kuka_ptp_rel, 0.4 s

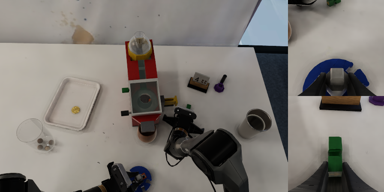R joints 34 122 -44 69 -52 -19, 396 -198 13, 81 -32 -50, -36 -93 1, 16. L joints -77 97 -13 -17 -48 2, 130 -1 53, 42 -73 -54, -86 -50 0, 26. Camera -5 -18 854, 50 0 -86, 2 -100 1

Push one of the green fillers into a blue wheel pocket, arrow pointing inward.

R: PTP_REL {A1 -0.38, A2 -7.12, A3 2.19, A4 2.10, A5 3.03, A6 -7.95}
R: GRIP(0.0)
L: GRIP(15.7)
